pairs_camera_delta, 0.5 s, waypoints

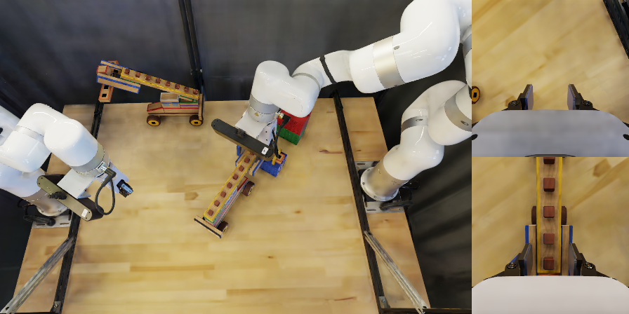R 45 -11 921, -13 62 78, -84 -48 24, 46. L -329 84 862, 2 43 90, -84 -48 25, 48. Camera 988, -2 -44 -90

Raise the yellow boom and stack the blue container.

R: position x=+1 y=+4 z=+7 rotation rx=-0.1 ry=+0.2 rz=-0.1 grip=-26 | L: position x=+0 y=+0 z=+0 grip=+2
